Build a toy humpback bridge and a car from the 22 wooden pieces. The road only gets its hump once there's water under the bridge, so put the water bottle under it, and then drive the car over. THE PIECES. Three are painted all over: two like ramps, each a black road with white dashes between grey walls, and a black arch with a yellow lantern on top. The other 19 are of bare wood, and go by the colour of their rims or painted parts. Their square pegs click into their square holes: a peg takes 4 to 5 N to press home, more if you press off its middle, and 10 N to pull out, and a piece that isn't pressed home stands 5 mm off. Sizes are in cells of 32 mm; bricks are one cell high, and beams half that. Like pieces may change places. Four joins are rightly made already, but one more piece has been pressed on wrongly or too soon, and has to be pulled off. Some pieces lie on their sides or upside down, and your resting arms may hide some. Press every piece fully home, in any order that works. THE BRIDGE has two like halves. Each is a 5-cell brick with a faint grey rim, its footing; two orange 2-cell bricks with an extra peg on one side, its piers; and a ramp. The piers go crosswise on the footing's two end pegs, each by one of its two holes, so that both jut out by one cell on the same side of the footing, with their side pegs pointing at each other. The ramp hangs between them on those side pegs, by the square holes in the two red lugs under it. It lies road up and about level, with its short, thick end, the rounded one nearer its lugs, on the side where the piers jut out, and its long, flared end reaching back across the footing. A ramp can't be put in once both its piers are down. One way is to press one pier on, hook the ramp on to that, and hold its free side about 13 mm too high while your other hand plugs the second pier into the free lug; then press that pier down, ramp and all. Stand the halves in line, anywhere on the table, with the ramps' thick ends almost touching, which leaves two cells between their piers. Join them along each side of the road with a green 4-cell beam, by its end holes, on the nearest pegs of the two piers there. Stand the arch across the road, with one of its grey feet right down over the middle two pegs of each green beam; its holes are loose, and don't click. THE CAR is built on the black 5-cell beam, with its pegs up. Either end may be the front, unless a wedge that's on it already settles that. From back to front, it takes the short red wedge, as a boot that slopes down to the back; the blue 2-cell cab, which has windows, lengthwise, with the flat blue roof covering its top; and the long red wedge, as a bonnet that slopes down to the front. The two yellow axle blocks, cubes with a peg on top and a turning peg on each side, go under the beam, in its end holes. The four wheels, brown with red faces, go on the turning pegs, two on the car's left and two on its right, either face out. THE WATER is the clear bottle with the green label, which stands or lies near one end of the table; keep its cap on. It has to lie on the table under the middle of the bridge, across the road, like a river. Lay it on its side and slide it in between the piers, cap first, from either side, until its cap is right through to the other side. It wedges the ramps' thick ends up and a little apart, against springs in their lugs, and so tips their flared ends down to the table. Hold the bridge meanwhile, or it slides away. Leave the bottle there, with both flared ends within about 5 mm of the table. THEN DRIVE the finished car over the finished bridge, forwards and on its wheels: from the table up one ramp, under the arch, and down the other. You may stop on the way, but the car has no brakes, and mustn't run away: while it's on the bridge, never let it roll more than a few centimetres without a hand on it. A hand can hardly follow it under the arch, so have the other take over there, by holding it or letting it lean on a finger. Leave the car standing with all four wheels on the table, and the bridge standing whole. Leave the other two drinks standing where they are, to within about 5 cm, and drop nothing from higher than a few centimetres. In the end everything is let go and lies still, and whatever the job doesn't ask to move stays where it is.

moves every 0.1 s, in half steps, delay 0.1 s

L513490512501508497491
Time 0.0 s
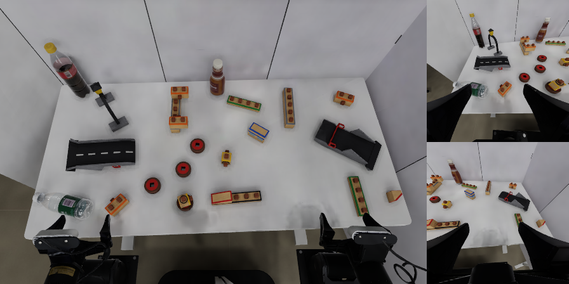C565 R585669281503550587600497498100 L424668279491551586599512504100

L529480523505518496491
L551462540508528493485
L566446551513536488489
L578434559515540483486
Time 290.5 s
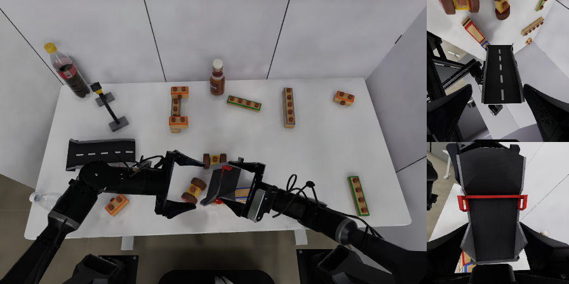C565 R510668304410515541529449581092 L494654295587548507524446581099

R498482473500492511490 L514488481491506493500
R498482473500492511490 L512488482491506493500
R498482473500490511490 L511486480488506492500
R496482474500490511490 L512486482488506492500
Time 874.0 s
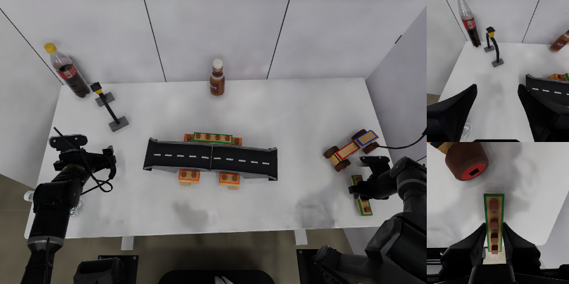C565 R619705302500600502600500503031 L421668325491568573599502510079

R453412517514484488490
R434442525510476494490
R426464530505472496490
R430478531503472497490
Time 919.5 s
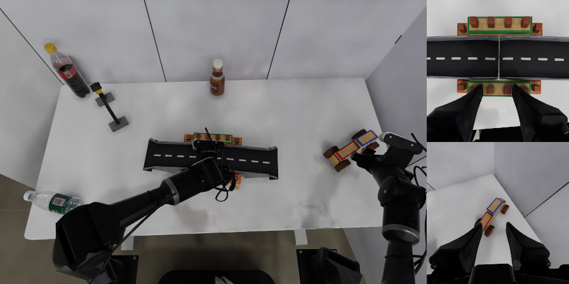C565 R615671323530568567591501458047 L499691316500595532600503493055

L455446527505488491500
L449462534505486491500
L435472537504484494500
L428478536504482494500
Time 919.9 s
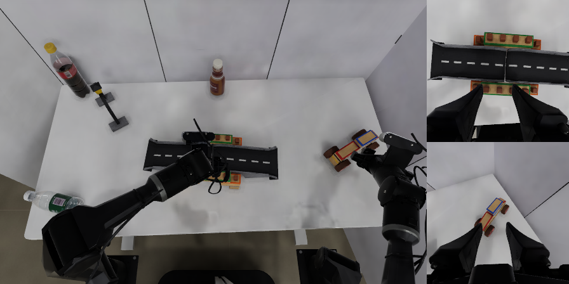C565 R615671323530568567591501458047 L493683319501594534600499499055

L424480537504480494500
L420482537504480494505
L419484535504480494505
L420486532506480493500
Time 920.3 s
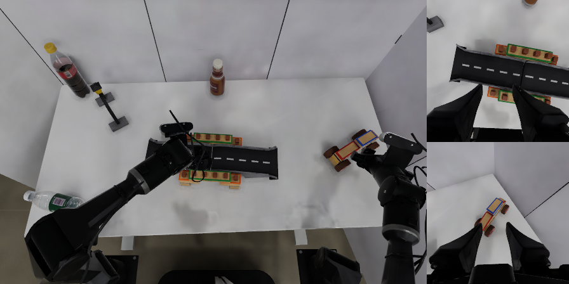C565 R615671323530568567591501458047 L480681324498594534599498511058

L421490528505478496507
L420494526504478498507
L419496524502476499500
L416500517502476499506
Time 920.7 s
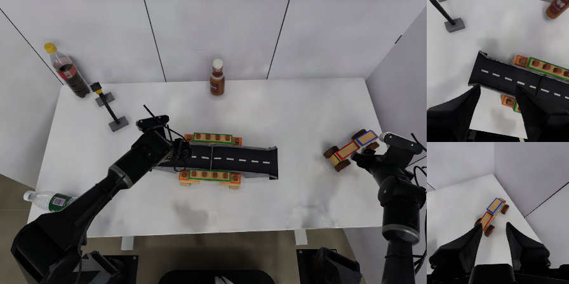C565 R615671323530568567591501458047 L466680329493594534597498525065

L414502511500476500506
L413502509500476500500
L412502506500474500506
L412502501500474500506
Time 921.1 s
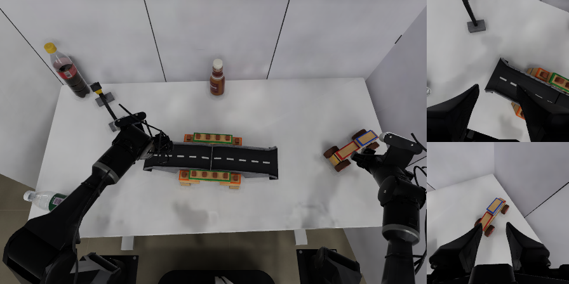C565 R615671323530568567591501458047 L452682330487594531592500539072

L412502497498474501500
L413502492498474501507
L415504487497474499507
L413504482497474499500
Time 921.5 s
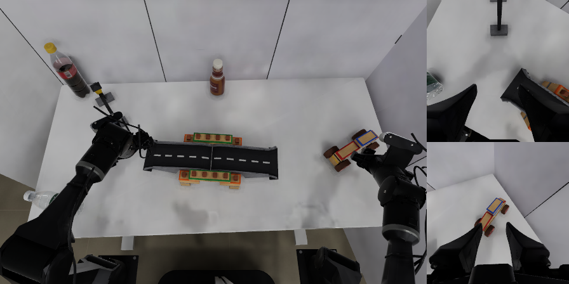C565 R615671323530568567591501458047 L437683330482595526585501553081

L415504476498472501500
L415504472498472501500
L416504469498472501500
L418504464496472502500
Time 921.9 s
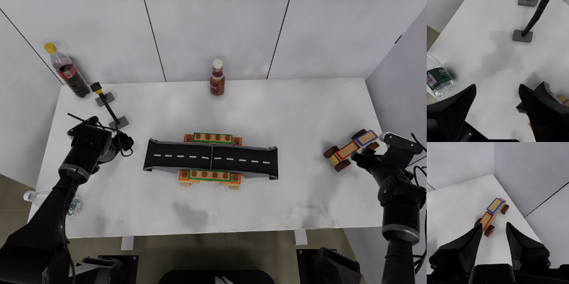C565 R615671323530568567591501458047 L423684326478595521575503566082

L421504459496470500500
L422504456497470499500
L425506453497470499500
L428510450497470499500
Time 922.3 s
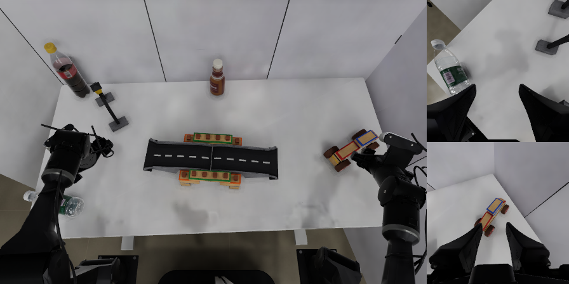C565 R615671323530568567591501458047 L410685320475596514562505578082

L432510450498472501500
L437516446500472500500
L441522444500472500500
L444526447502474499500
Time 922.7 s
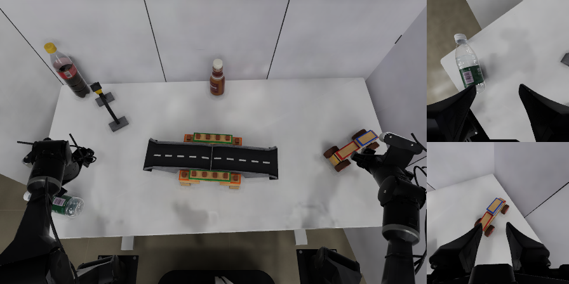C565 R615671323530568567591501458047 L399688310474596506548508587082

L454524456503476501500
L464518465504480500500
L469514472504484500500
L474510478505488502500
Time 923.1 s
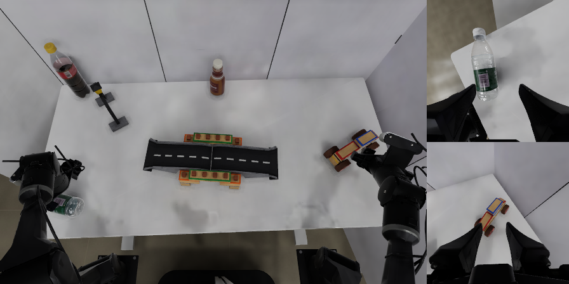C565 R615671323530568567591501458047 L392693302474597501536509593082

L481506486505492502500
L485506491505494502500
L487504490505494502500
L487504490505494502500
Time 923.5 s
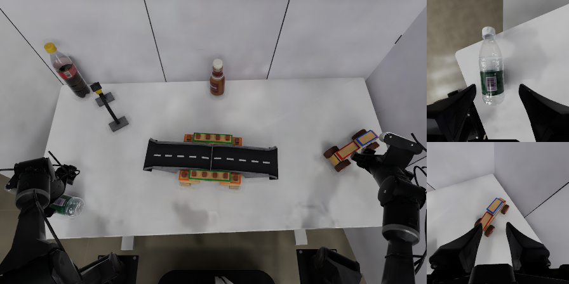C565 R615671323530568567591501458047 L389695298474597499530509595082

L487504490505494502500
L488504492505494502500
L488502492505494502500
L492500497505496502500
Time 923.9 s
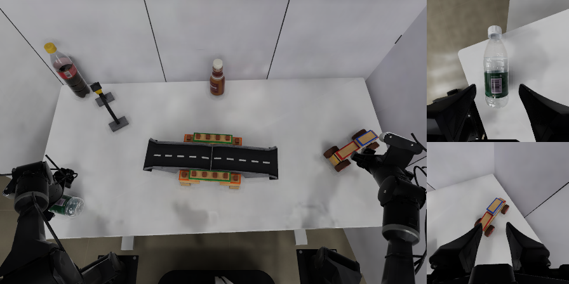C565 R615671323530568567591501458047 L388696296474597498527509596082

L494498500
L495498504
L495496504
L495496504
L495496504
L495496504
L496496506
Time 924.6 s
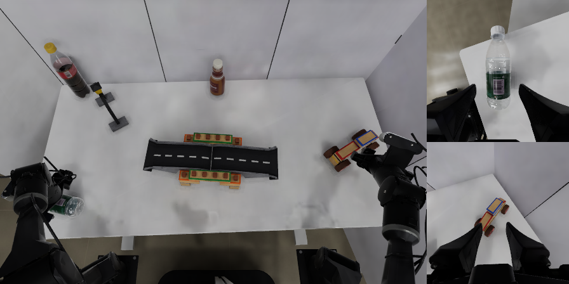C565 R615671323530568567591501458047 L387696295474597498526509596082

L497498503
hold
hold
hold
